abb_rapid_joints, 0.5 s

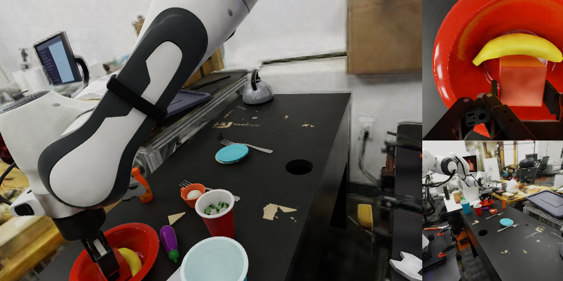R joints 23 61 12 -69 -13 132 -38, 659 401 39, 5 4 -100, -95 30 -3, 54. Camera 231 542 445, 53 -71 -46, -84 -49 -22
MoveAbsJ [22.9,60.5,11.6,-69.2,-12.7,132.3,-37.9], vmax, fine, tool0;
g_MoveTo 53.5;

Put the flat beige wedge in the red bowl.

MoveAbsJ [22.3,60.5,12.0,-69.4,-13.0,132.6,-39.0], vmax, fine, tool0;
g_MoveTo 53.4;
